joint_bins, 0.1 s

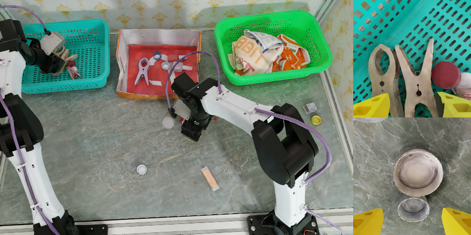R joints 35 119 85 -55 1 -21, 317 -81 27, 1 0 -100, 83 -56 1, 56. L joints 19 150 136 -48 21 53, 604 408 55, 53 -22 -82, -62 -76 -20, 44. Camera 1 -2 858, 39 -1 -92, -6 -100 -1

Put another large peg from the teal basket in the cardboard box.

128 129 128 128 128 128 156 128 127 127 129 128 128 122
